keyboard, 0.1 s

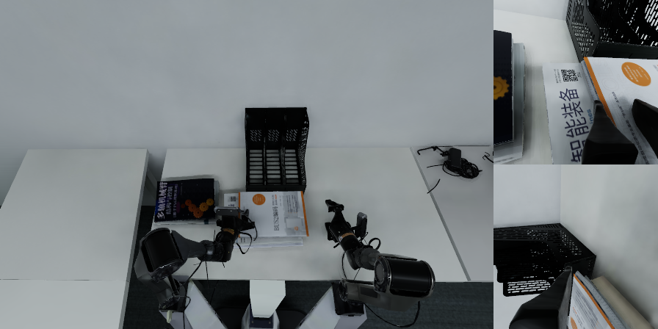R 285 937 390, -16 50 85, 9 87 -49, 99. L -44 938 400, 26 50 82, 96 -22 -17, 35. Camera 1021, -2 83 55, 100 3 0

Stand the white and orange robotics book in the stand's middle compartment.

L> d4
